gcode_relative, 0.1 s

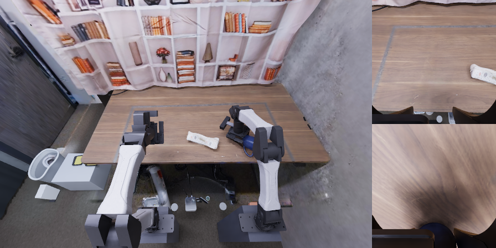R 421 -275 23, -1 -21 -98, 79 -60 12, 72. L 330 247 205, 69 1 -72, 0 -100 -1, 73. Camera -68 77 822, 62 1 -78, -1 -100 -2

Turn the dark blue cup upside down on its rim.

T1 G91 G1 X-0.2 Y0.1 Z-0.5 A0.0 B0.0 C0.0 S66.6
